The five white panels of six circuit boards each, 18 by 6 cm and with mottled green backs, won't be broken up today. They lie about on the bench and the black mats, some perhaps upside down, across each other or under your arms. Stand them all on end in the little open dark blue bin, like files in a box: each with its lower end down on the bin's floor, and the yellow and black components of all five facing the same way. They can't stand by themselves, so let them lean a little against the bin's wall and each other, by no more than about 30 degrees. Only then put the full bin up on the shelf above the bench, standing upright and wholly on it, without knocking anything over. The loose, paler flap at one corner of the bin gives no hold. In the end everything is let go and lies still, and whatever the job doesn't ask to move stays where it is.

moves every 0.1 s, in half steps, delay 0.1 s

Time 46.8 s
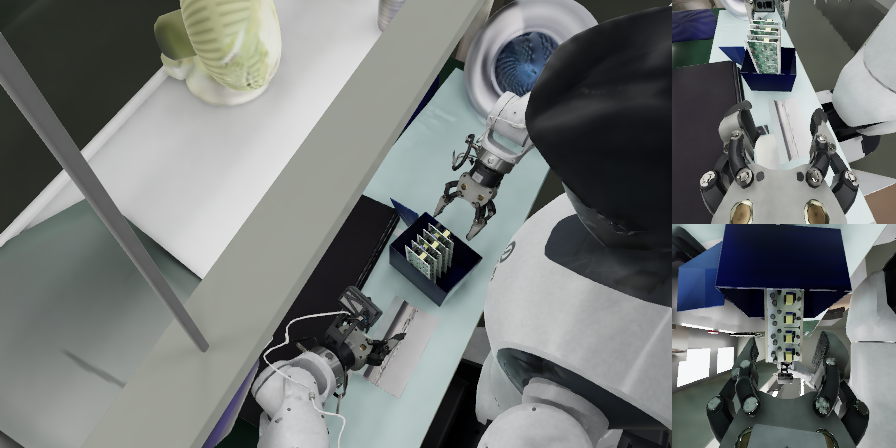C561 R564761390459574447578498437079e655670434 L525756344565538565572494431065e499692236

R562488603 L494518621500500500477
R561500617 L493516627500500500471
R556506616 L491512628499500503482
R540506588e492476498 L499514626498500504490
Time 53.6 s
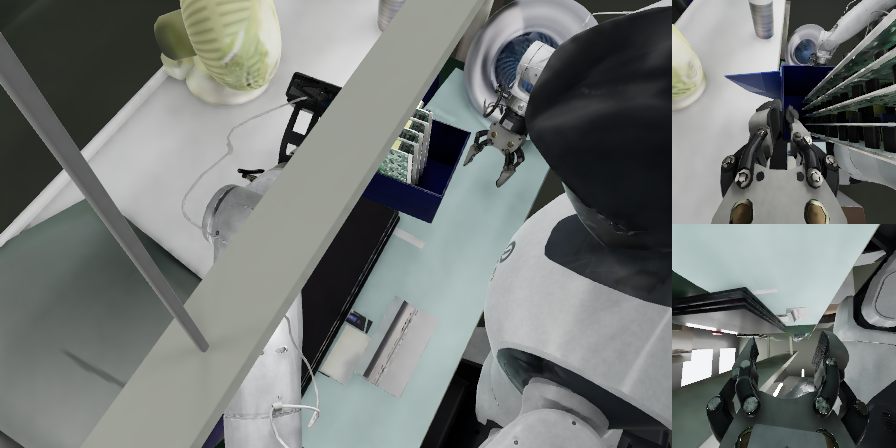C561 R579760418459575448577498437079e656655430 L502667375538542583592493461003e490669251

L425478490502476496498
L423482491502474496498
L422484490502474499498
L424482489503474501498
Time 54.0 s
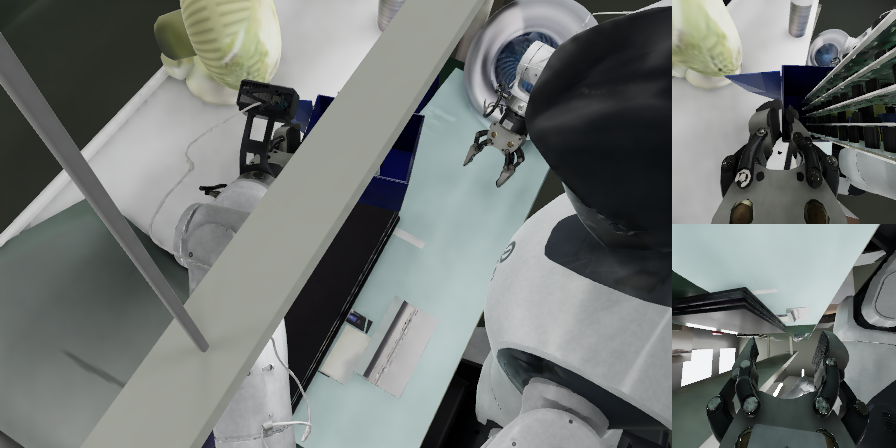C561 R579760418459575448577498437079e656655430 L487666373523542588597492478003e491669248

L425484490503472501498
L425486490502472499498
L426488492502474499498
L425488490503474501498e498510501
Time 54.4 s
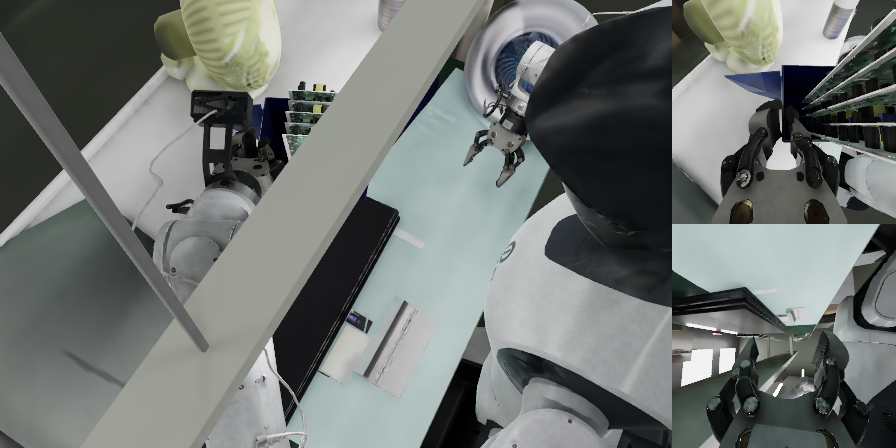C561 R579760418459575448577498437079e656655430 L471666371506543590600492497003e491669246

L426490492504476500498e499514503
L431494494503478498498
L435498496503478501498
L438498497503478501498
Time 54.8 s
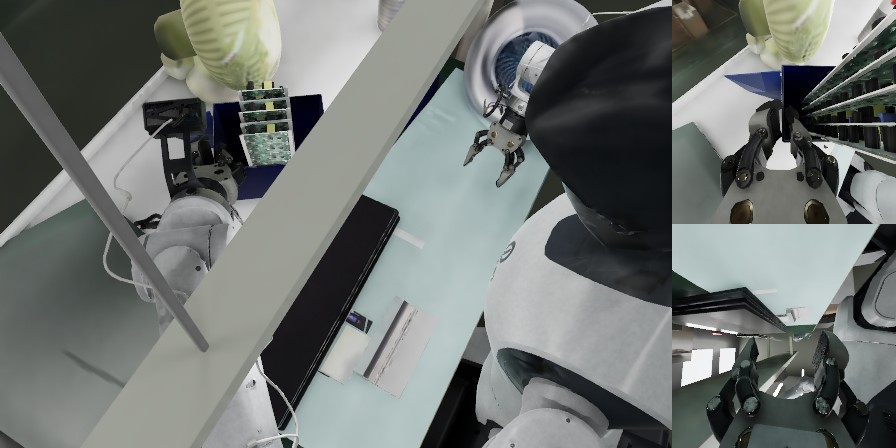C561 R579760418459575448577498437079e656655430 L456667369490544589599493515003e491670246

L446502499504480500498
L449502500504482500498
L468510500502490499498
L485516502
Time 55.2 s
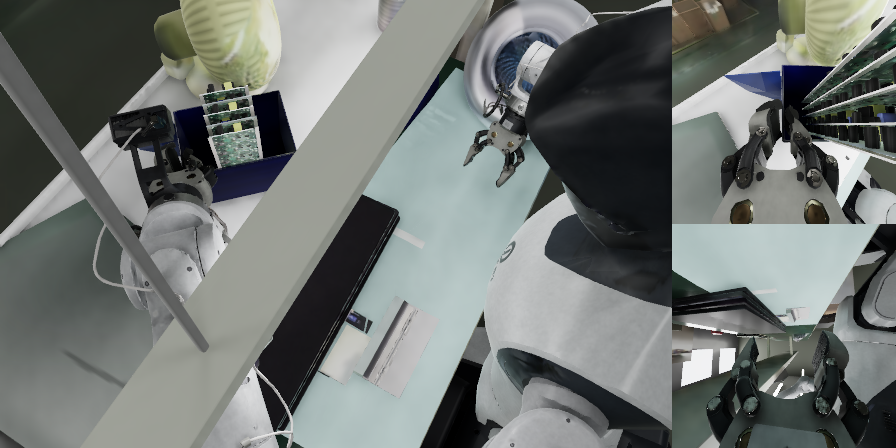C561 R579760418459575448577498437079e656655430 L446670367479544587596493527003e491671246

L499512505
L502506503e500516500
L504500502e500514500
L504500502
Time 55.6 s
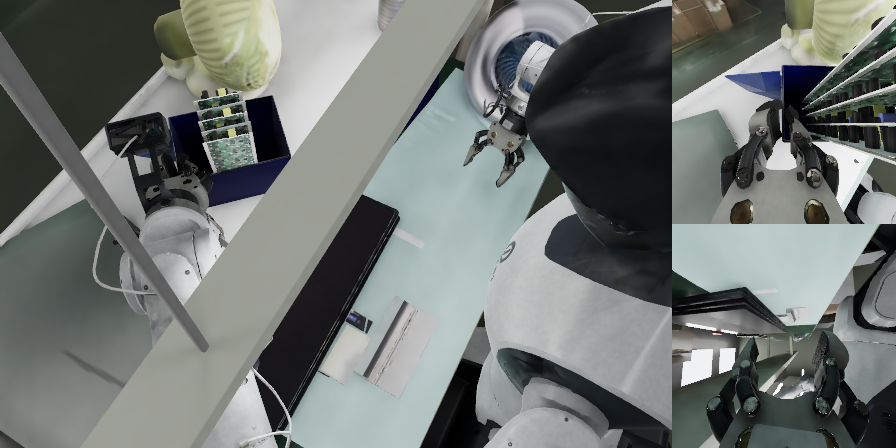C561 R579760418459575448577498437079e656655430 L445672368479543588596493527003e491672246

L504500502
L504500502
L504500502
L502500503
L502500503
L502500503
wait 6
L503502501500498500524
L502502499500498500524
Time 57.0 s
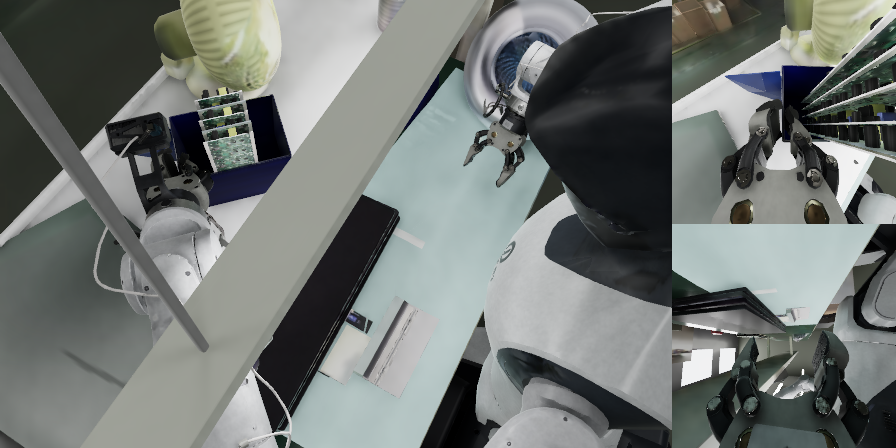C561 R579760418459575448577498437079e656655430 L446672368478542588596492527008e491673246

L499496498500500500517
L495490496
L495474496
L498460497
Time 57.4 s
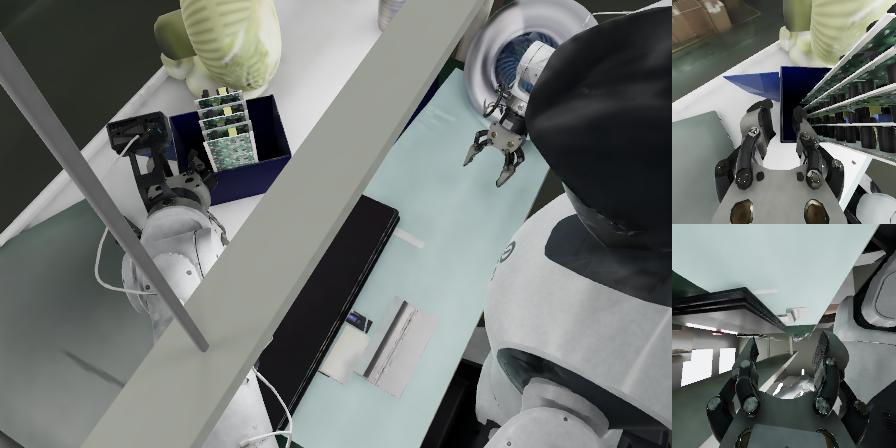C561 R579760418459575448577498437079e656655430 L446670368479543588596492527025e491672247

L487454486
L479456475
L460470456501498502510
L450486441501498502510
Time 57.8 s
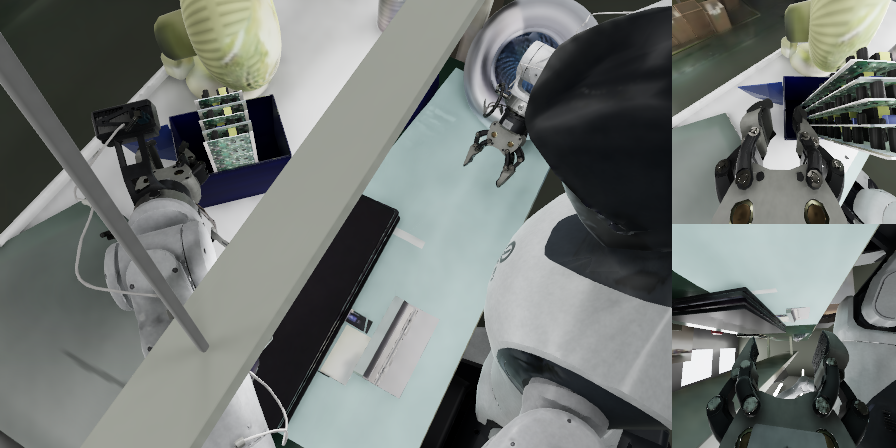C561 R579760418459575448577498437079e656655430 L443663365480542589597493525029e491670247

L444498435500496500540
L451500443500496500535
L464502458500496500533e502512492
L476500470499496498516e501512497
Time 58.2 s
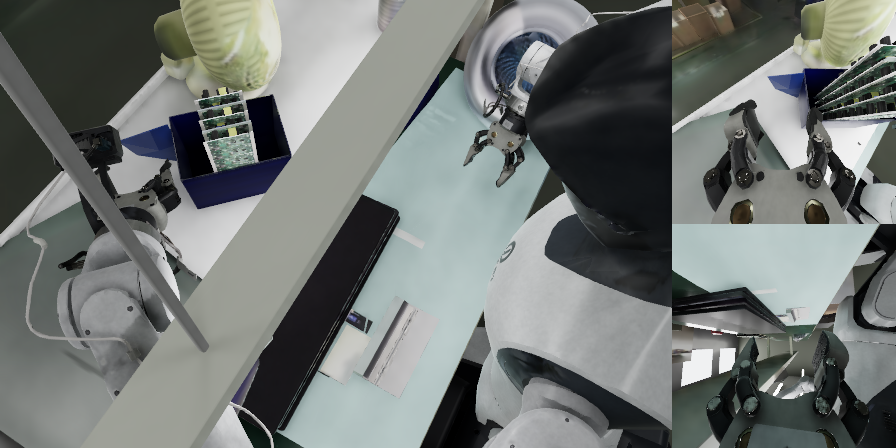C561 R579760418459575448577498437079e656655430 L434662354479542588596493526072e492670244

L487500486499498498508
L494500494
hold
L498502497
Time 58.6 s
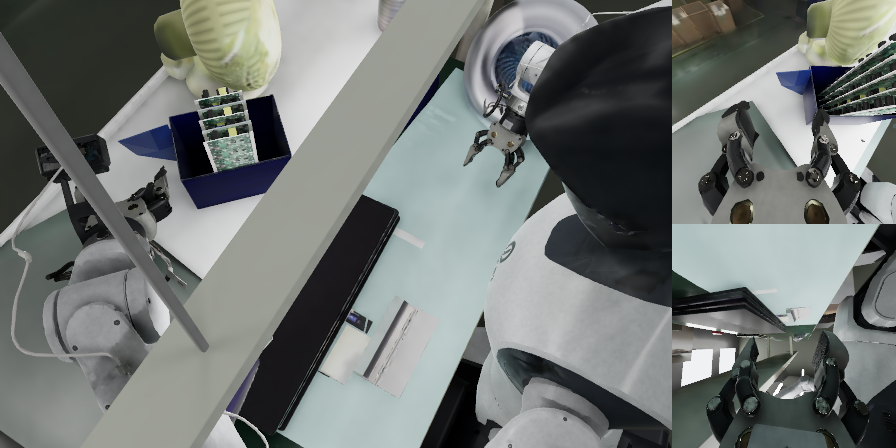C561 R579760418459575448577498437079e656655430 L433662353479542588596492527080e492671244

L498502497
L498500497
hold
hold
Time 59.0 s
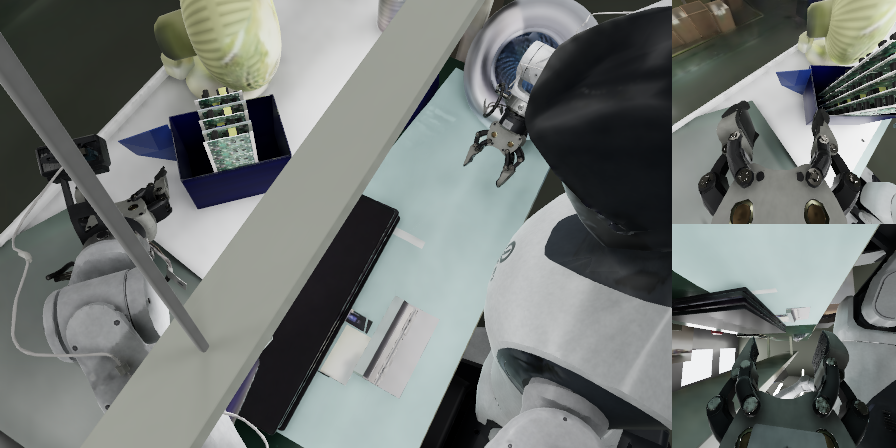C561 R579760418459575448577498437079e656655430 L433662353479542588596492527080e492671244

hold
hold
hold
hold
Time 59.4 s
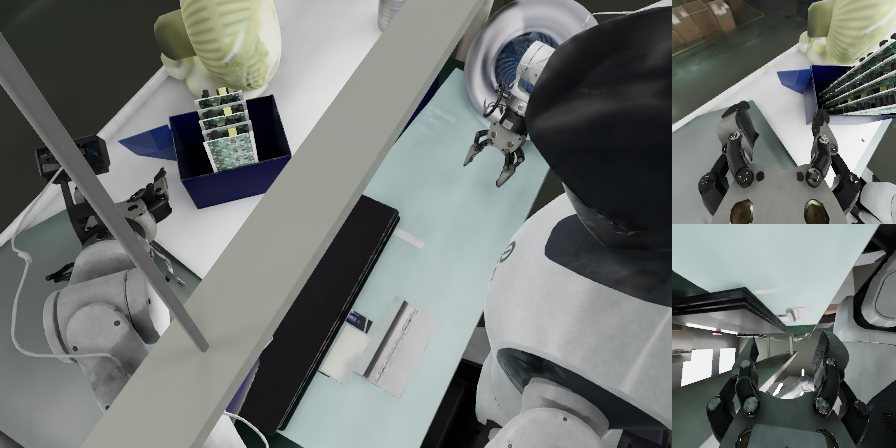C561 R579760418459575448577498437079e656655430 L433663353479542588596492527080e492671243

hold
hold
hold
hold
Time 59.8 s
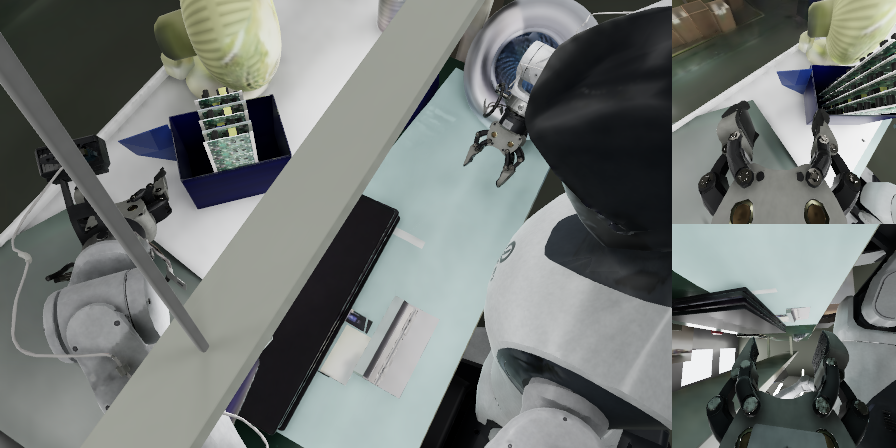C561 R579760418459575448577498437079e656655430 L433663353479542588596492527080e492671243

done
